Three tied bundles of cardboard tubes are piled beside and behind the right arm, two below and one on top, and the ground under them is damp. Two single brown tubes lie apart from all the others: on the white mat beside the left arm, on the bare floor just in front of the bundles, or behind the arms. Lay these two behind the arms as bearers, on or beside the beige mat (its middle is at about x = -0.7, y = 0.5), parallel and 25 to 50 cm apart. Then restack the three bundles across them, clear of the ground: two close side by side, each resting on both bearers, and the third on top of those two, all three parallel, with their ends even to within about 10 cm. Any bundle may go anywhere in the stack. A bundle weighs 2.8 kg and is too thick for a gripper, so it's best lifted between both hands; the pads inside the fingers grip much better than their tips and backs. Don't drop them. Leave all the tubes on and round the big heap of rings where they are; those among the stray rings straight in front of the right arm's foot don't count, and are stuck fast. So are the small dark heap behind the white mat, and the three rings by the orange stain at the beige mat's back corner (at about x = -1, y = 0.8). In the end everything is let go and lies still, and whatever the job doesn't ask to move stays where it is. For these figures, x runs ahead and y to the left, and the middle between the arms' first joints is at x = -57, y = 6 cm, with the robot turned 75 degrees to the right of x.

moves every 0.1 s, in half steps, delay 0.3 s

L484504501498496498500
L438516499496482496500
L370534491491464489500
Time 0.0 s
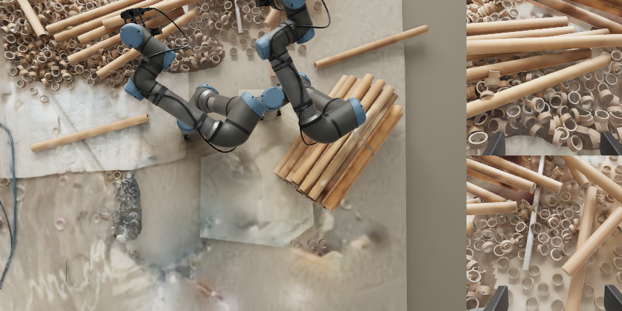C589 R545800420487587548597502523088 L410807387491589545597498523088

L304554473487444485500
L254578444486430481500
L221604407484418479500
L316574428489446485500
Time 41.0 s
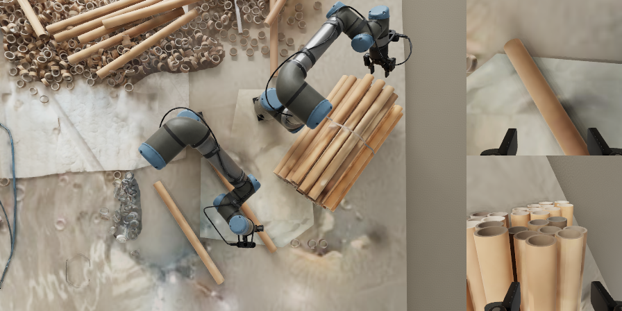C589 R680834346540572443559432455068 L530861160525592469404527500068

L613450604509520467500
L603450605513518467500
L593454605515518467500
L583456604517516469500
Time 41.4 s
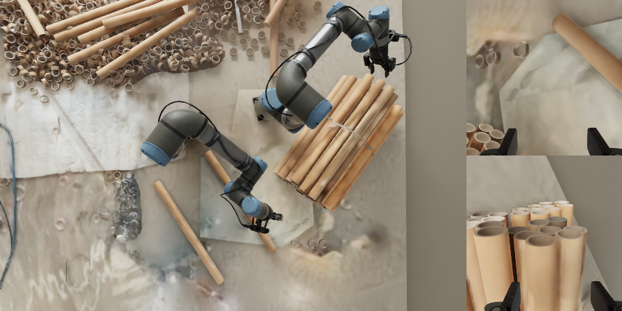C589 R680834346540572443559432455068 L553851178540586467413546515068

L574460599516514473500
L562462592516512475500
L553466585516510477500
L544470576516508479500
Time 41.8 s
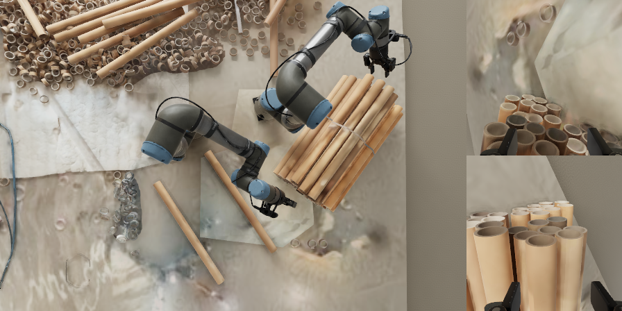C589 R680834346540572443559432455068 L570843197553579470426561529068

L536474565513506485500
L527480553511504487500
L519484538509504491500
L510492523507502495500
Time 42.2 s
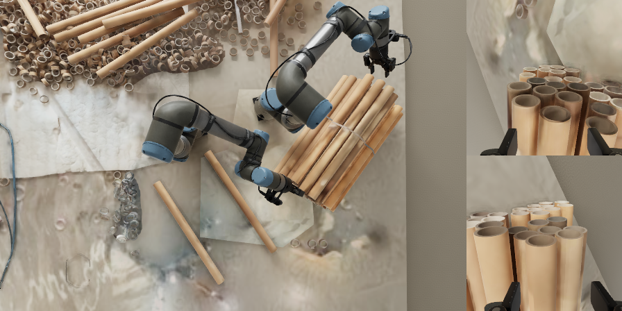C589 R680834346540572443559432455068 L580837212562574474437567540068

L505496510
hold
hold
hold
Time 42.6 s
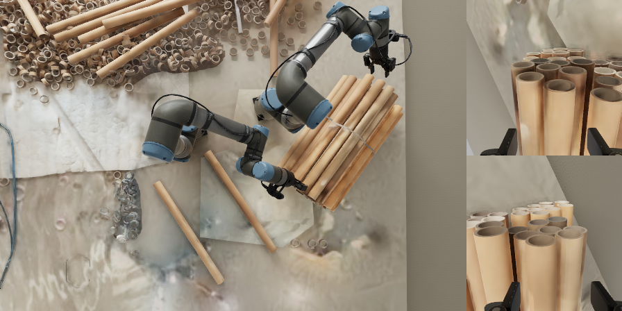C589 R680834346540572443559432455068 L583834218565572476441567545068

hold
R510506495498500498486 L507502493498500498486
R519512492496500496486 L514506483496500496486
R519514492496500496486 L514508481496500496486
R511520491 L513516487
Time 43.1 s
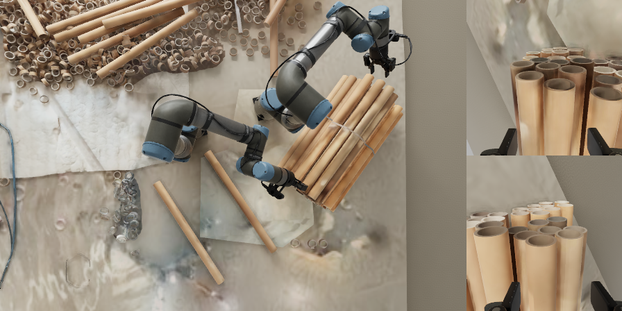C589 R680834346540572443559432455068 L583834218565572477441567545068

R507526491 L511524493
R507532489 L512530495
R505522492 L508524497
R505522490 L508526497
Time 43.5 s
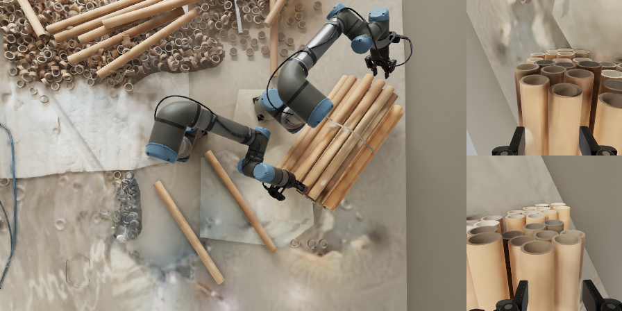C589 R683837345542570442557431456054 L586836216567570475443569544054

R505524490 L508528497
R507530489 L510532497
R505524490 L506526499
R505522490 L506522499
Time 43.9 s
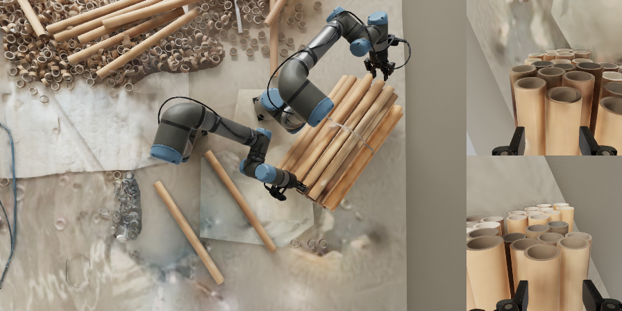C589 R684841343542570442557431456054 L588840215567570475443569544054

R503520492 L506522499
R503520492 L508522497
R503518492 L506522497
R505518492 L504520498
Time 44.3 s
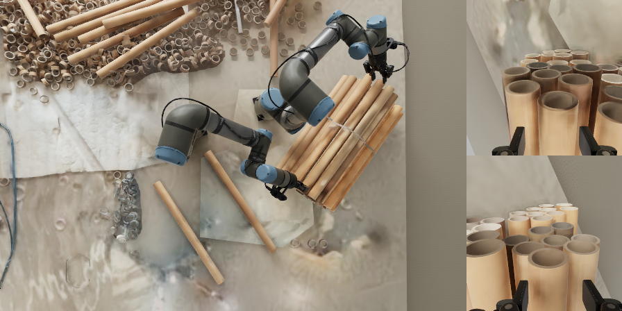C589 R685846342541570442557431456054 L589844215567570475443569544054

R503516494 L504516498
R503512492 L504514498
R503510492 L506512497
R505510492 L508510497
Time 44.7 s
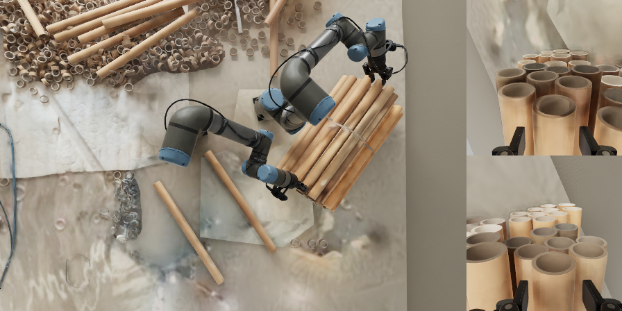C589 R686849341541570442557431456054 L590848214567570475443569544054

R505510492 L508508497
R503508492 L506506497
R503506492 L506506497
R503506494 L506506497
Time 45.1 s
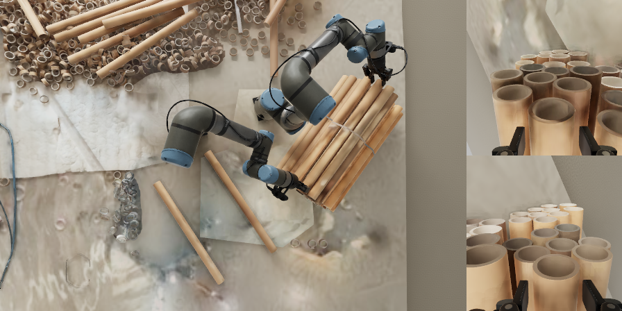C589 R687850340541570442557431456054 L591850214566571475443569544054

R503506494 L504506498
R502506496 L504504498
R502506496 L504504498
R502506496 L504506498
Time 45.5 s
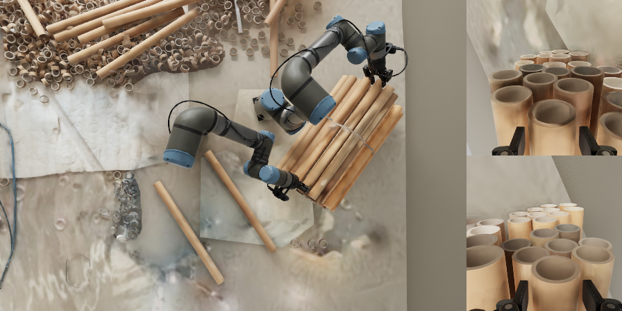C589 R687851339541570442557431456054 L592851213566571475443569544054

R501506494 L504506498
R501506494 L504504498
R501506494 L504504498
R502506496 L504504498
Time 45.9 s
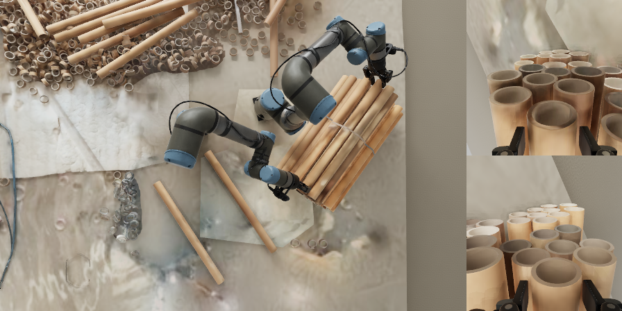C589 R688852338541570442557431456054 L593851213566571475443569544054

R502506496 L504506498
R502506496 L504504498
R501504494 L504504498
R500504496 L502504498
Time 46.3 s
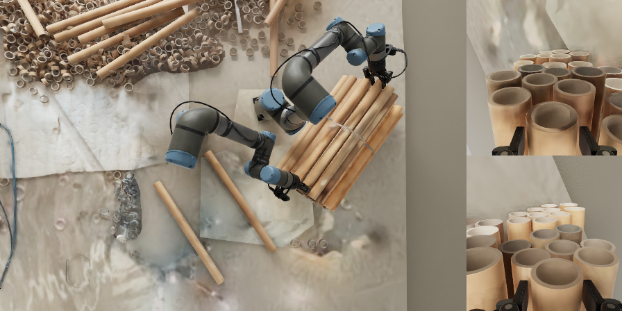C589 R688853337541570442557431456054 L594852213566571475443569544054

hold
hold
hold
hold
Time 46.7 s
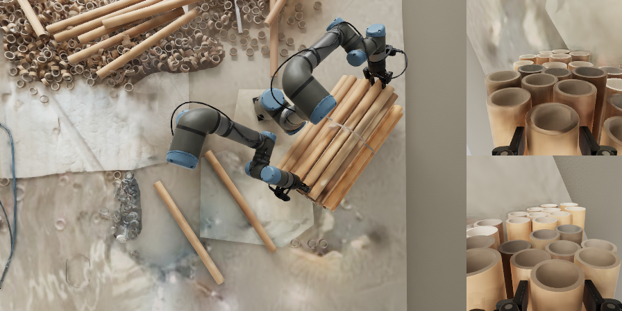C589 R689853337541570442557431456054 L594853213567571475443569544054

R500500498500500500460 L500500500500500500460
R500500500500500500460 L500500500500500502460
R500500500500500500460 L500500500500500502460
R498502500500500500460 L500500500500500500460
R498502500500500500460 L500500500500500500460
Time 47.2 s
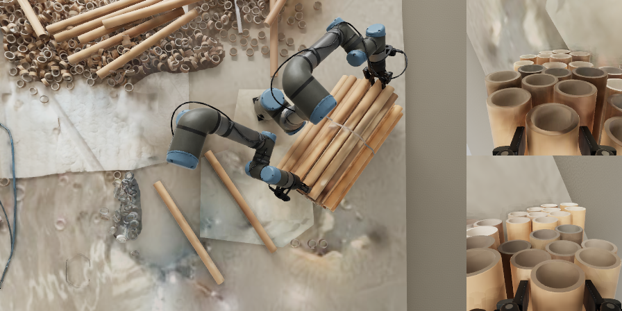C589 R689853337542570442557430457050 L594853213567570475443569544050

R498502500500500500460 L500500500500500500460
hold
hold
hold
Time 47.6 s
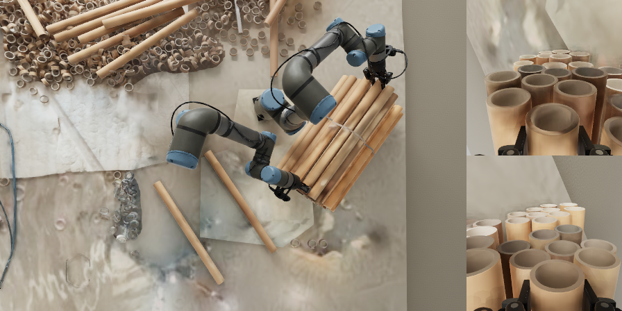C589 R689853337542570442557430457047 L594853213566571475442569544047

hold
R498492500 L500492500
R498484500 L500484500
R498476500 L500476500
R502470500 L502468500
R502470502 L504466500
R502470502 L504466500
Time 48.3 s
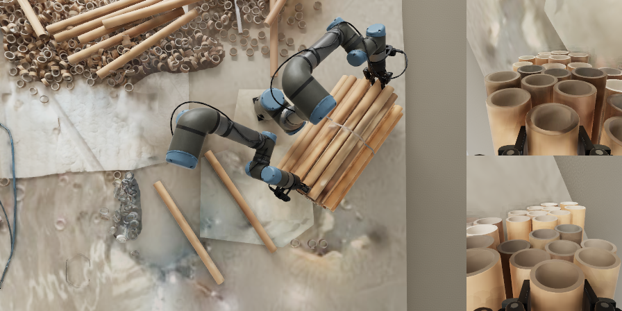C589 R688853337541570442558431457047 L594852213565572476442568544047

R504468500504500504490 L506466499502498502490
R506466499509500511490 L506464499507500509490
R508468495513500513490 L506466497511500513490
R508470497513500513490 L506466497511500513490
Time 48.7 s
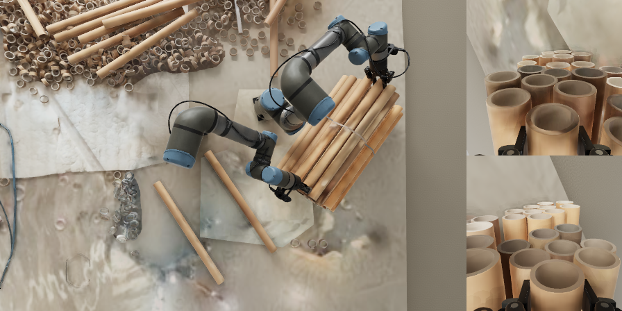C589 R688849337541571442558431457047 L594848213565572476441568544047

R508472497511500513490 L508466495511500511490
R508470497511500513490 L508464497511500511490
R506472497513500513490 L507468495511500511490
R506472497513500513490 L508470495511500513490
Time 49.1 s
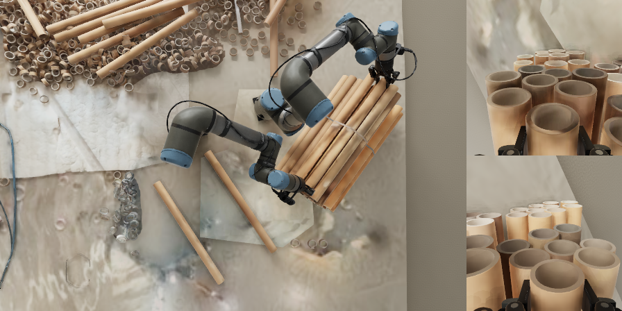C589 R689844336534578447564440452047 L595844212558579481436559548047

R504480498507500509490 L506478497507500507490
R504490498 L504484498
R502496500 L502492500
R502494500 L504492500
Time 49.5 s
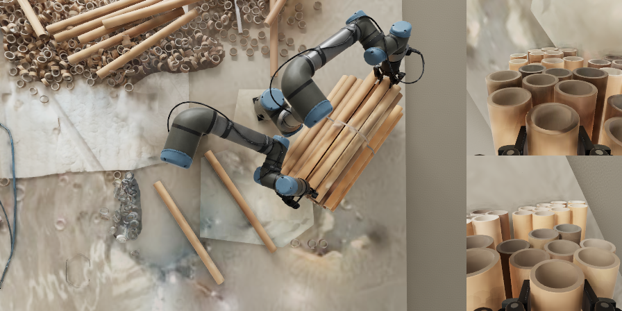C589 R690840335527584453569449448047 L596840211551585487431550552047

R502494500 L502492500
R502494500 L502492500
R502494500 L502492500
R502494500 L502492500
R495494493 L495492492
R485496483 L485492483
R478496476 L478494476
R476498476 L476498476
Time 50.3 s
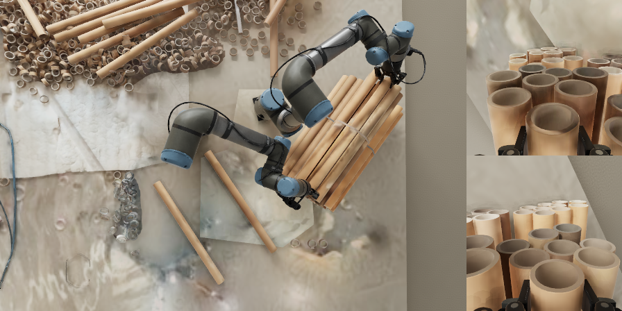C589 R690839335526585453569450448047 L596839211551585488431549553047

R480498480 L480500480
R482500478 L477500482
R484498477 L475498484498502500490
R482498474500502498490 L472498481
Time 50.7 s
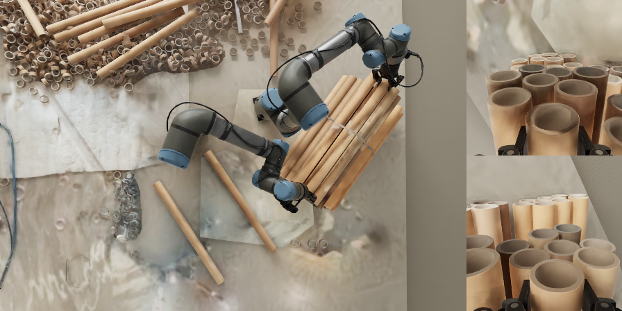C589 R687839331526584453569450448047 L593839207552585488431550553047

R480498474 L472500481
R480500474500504500490 L474500480
R482498472 L472500481500502500490
R482498472 L472500481
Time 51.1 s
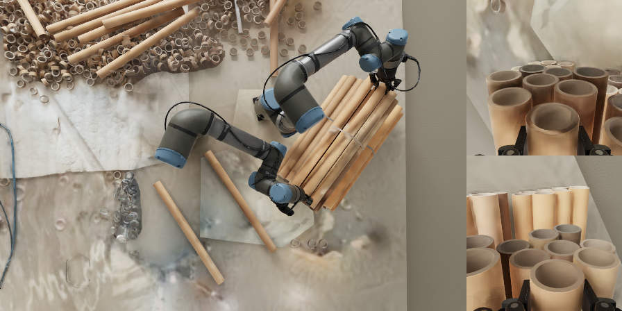C589 R683839327526584453569450448047 L588839204552585486432550553047

R480498474 L472500481
R487500483500502498490 L481500486
R492500481 L479500492500504500490
R494500477500506498490 L472500496
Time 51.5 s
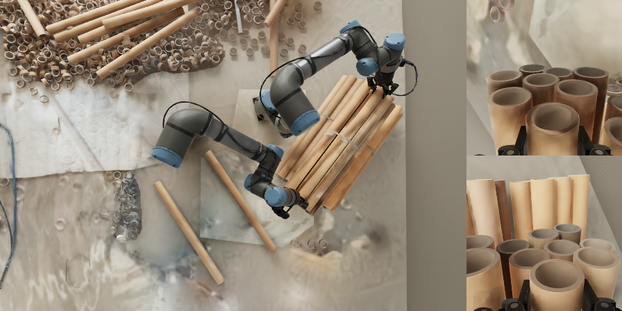C589 R680839322525584453568450447047 L583839200552585486432550554047

R493498469500506500490 L466500493500508500490
R493498469500508500490 L466500493498506500490
R493498469500506498490 L466500493498508500490
R493498469500506498490 L466498493
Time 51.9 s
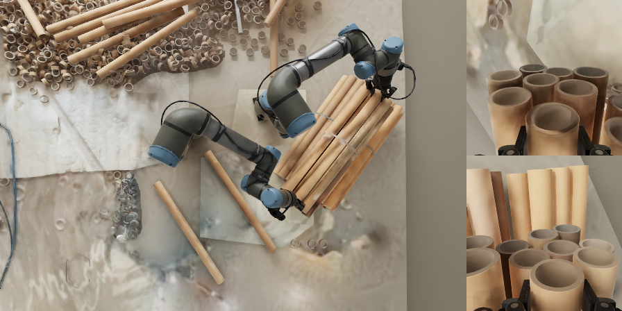C589 R678839319525584452567449445047 L579839199551585485433550555047

R493498469500506500490 L468500493500506500490
R495498469500508500490 L468500493500506500490
R494498479 L476500496
R496498478500506498490 L476498496500504500490
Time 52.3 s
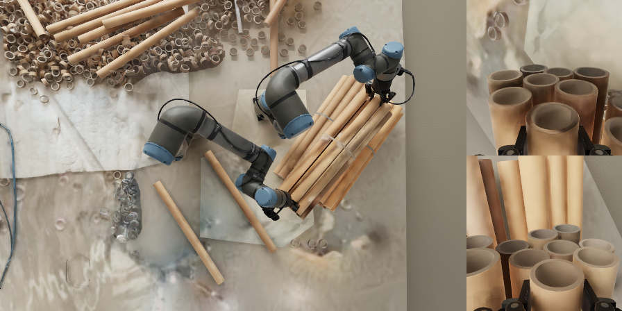C589 R677839313523584451564449443047 L573839197551584482436551557047

R494498475500506498490 L472500496500506500490
R493500467500508500490 L466500495500508500490
R493500467500506500490 L466500497500508500490
R493500467500506500490 L466498495500508500490
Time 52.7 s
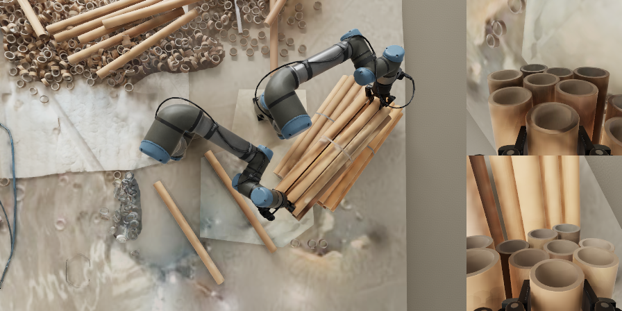C589 R676839309521584451562449440047 L568839197550584481438551560047

R493500469500506500490 L466500497500506498490
R493498469498508500490 L466500495498506500490
R493498467498508500490 L466500495498506500490
R494498475 L476500496
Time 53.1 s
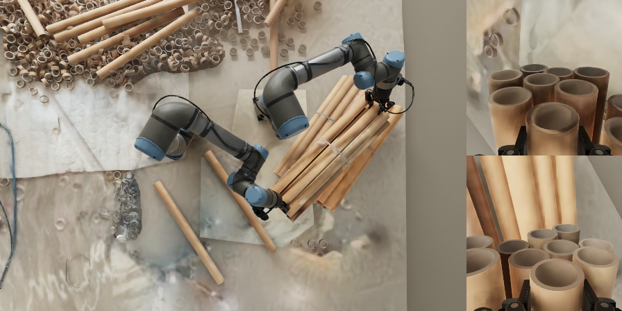C589 R675839303519584450560449438047 L562839196549584479441550563047

R494500475500506498490 L476502498500506500490
R494500475 L474502500
R493498467500508498490 L466500497500508500490
R491498467500506500490 L468500497500506500490
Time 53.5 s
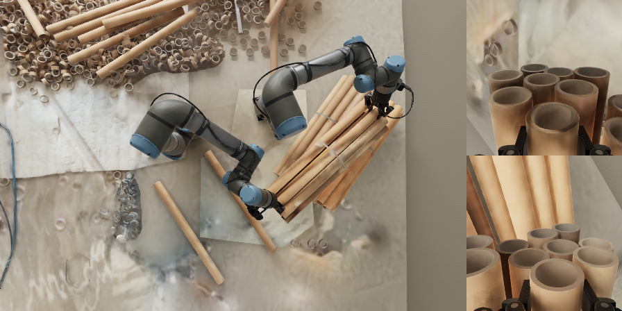C589 R674839298517584448557449436047 L557838195549584476443551564047

R491498467500508500490 L468500497500508500490
R491500467500506500490 L466500499500508500490
R491500467500508500490 L466500499500508500490
R491500467500508500490 L468500497500506500490
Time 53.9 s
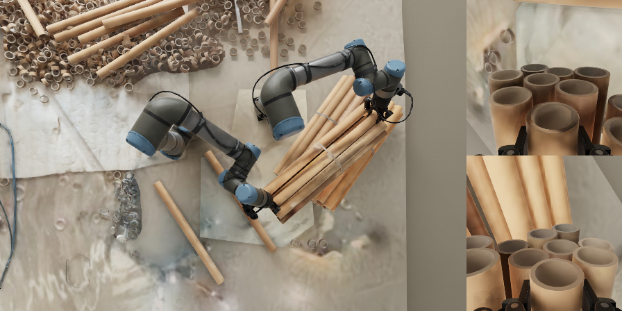C589 R672839293515584448554449433047 L552838195548584474446551567047

R492498475 L476502498
R492498477 L476502496500504500490
R488498477500504498490 L474502494
R485498471 L469500491500506500490
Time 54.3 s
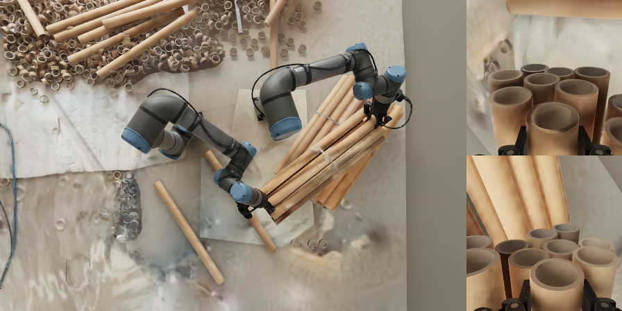C589 R671839287513584447551449431047 L546838194547584472449551569047

R483498470500506498490 L469500491
R485500471 L469500491500506500490
R482500472500504500490 L469502491
R484500473500504500490 L471502491500504500490
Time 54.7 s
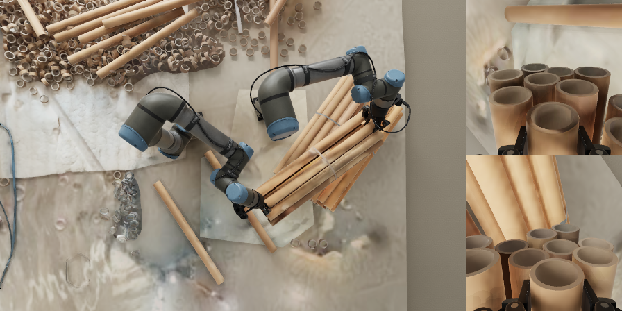C589 R669839282512584447549449430047 L541838193546584471451551570047

R482498472498506500490 L469502491500504500490
R488500479 L478502494
R485498483 L479502488
R481498482 L479502484
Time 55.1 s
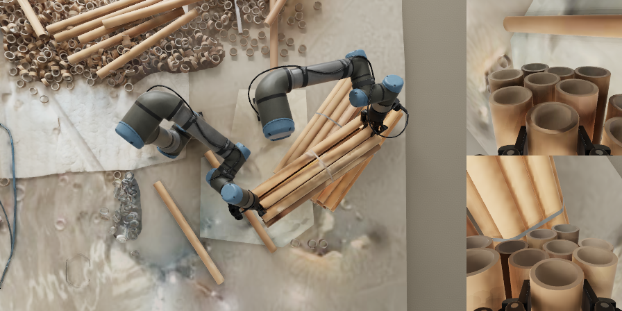C589 R666839277510584447547449429047 L536838191546584470453551572046

R474498478 L472502479
R474498480 L474500480
R476500480 L474500478
R476500480 L474502478
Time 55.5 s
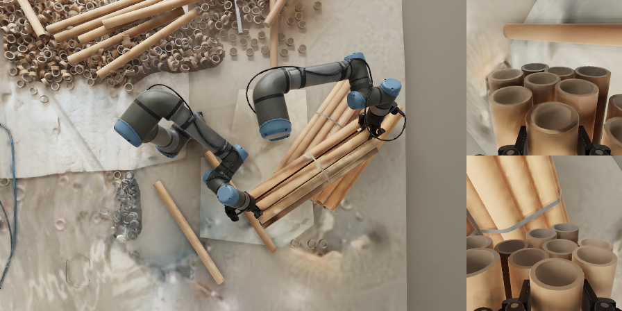C589 R663839274509583446546448428047 L532838189545584469454552572047

R476500478 L474502478
R474498480 L474502480
R481498484 L481500484
R481498486 L481502484
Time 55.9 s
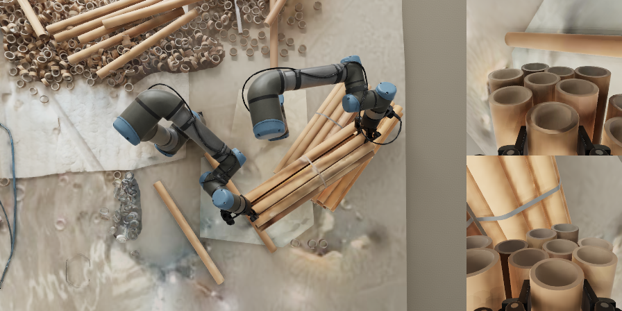C589 R658839270509583446546448428047 L527838186546584469454552572046

R481498484 L479502482
R474498480 L474502480
R476498480 L474500480
R474500480 L474500480498500500490
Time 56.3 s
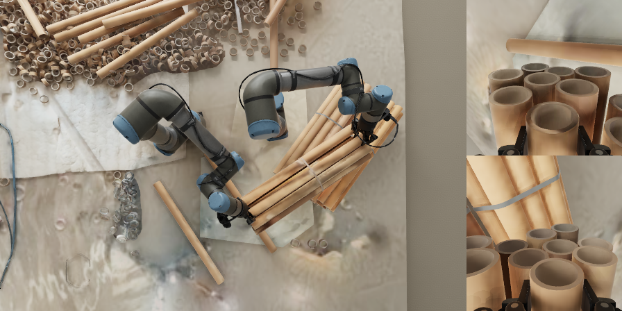C589 R654839267510583446546448428047 L524838183545584469454552572046

R476500480 L474502480
R474500480 L474502478
R474498480 L474502480
R481498486 L481500484
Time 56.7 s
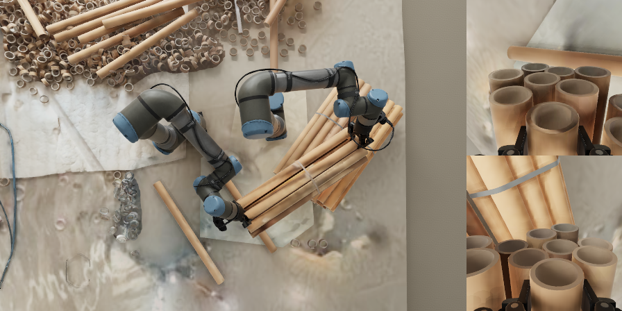C589 R649839263510583446546448428047 L519838179546583469454552572046

R481498486 L481500484
R481500484 L479502484
R474500480 L472502479
R474500480 L474502480
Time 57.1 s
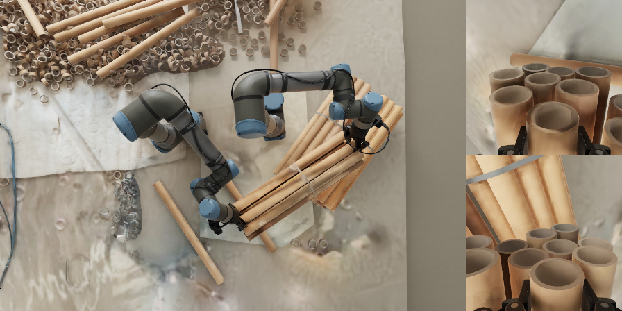C589 R645839260510583446546448428047 L515838176546583469454552572046

R474500482 L474502480
R476500480 L474502480
R476500482 L474502480
R476498480 L474500480
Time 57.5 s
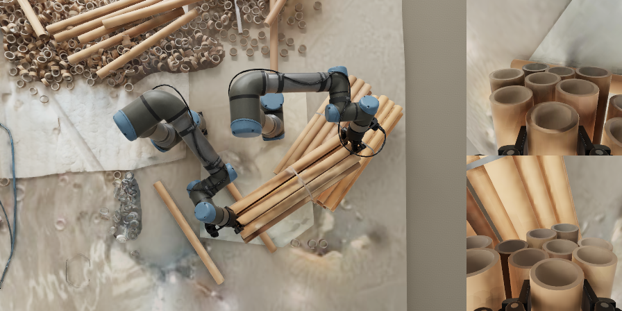C589 R641839257510583446546448428047 L510838172546583468454553571046

R481498486 L481502484
R481498486 L479502484
R479500486 L479502484
R474500480498500498490 L472500479
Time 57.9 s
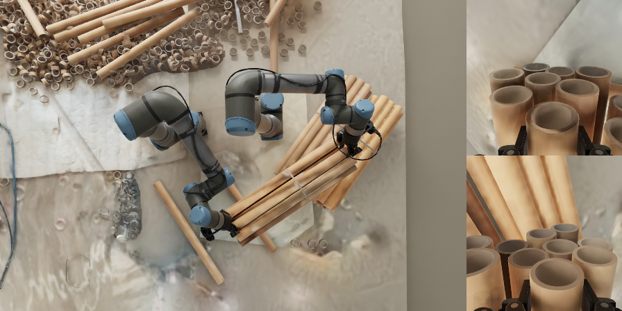C589 R636839253509583446546448428047 L506838169546583469454553571046

R476500480 L474502480
R476498480 L474502480
R476498480 L474502480
R474498482 L474502480
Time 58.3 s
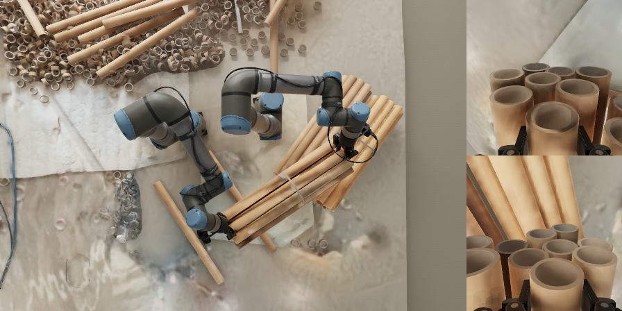C589 R632839250510583445546448428047 L502838166546583468454553571046

R474500482 L474502480
R481500486 L479502486
R481500486 L479502486
R481498484 L479502484
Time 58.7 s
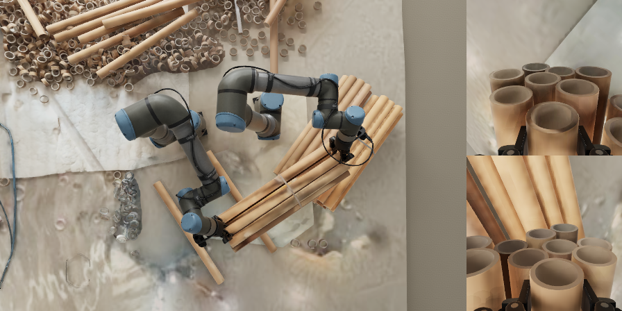C589 R627839247510583445546447429047 L497838162546583468454553571046

R474498482 L474502480
R476500480 L474502480498500500490
R474500482 L474502480
R476500480 L474500480
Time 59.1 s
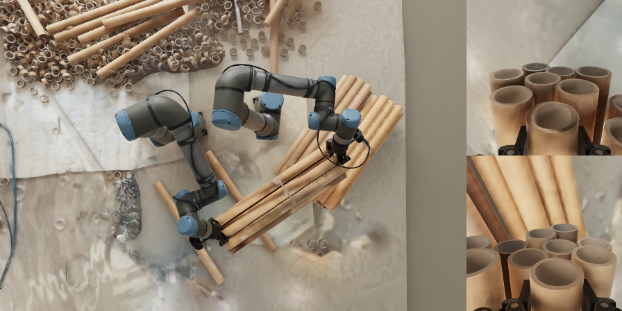C589 R623839244510583445546447429047 L493838159546583468454553571046

R474500482 L474500480
R474500482 L474502480
R481500486 L481502486
R483500486 L481502486
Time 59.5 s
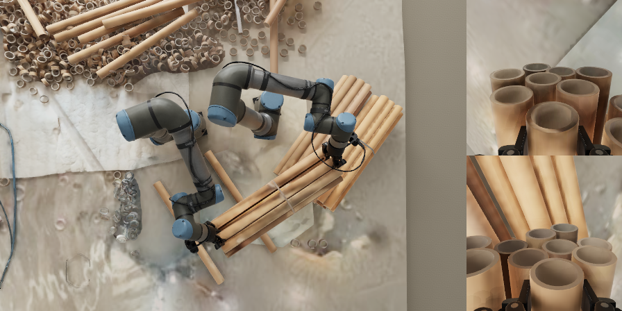C589 R619839240510583445546447429047 L488838156546583468454553571046

R481500484 L479502484
R474500482 L474502480
R474500482 L472502479
R474502482 L474502482
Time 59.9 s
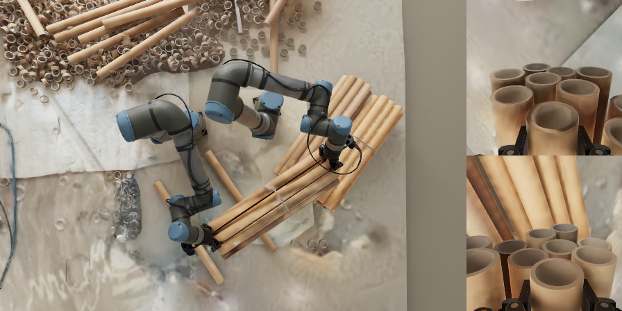C589 R615839237510583445546447429047 L484839153546583468454553571046

R476502480 L474502480
R476500480 L474502480
R476500480 L474504480
R481500486 L481504486
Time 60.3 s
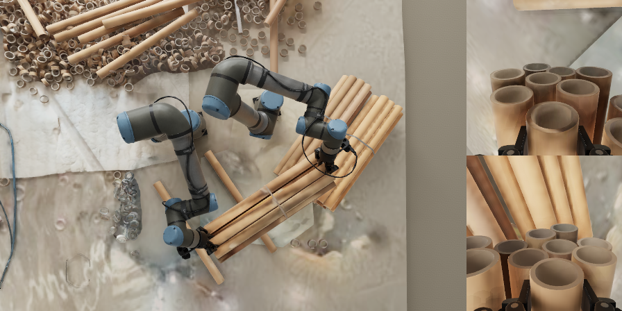C589 R610839234510583445546447429047 L479839149546583468454553571046

R481502486498500498490 L481504486
R481502486 L479504484
R476502480 L474504480
R476502482 L474504482
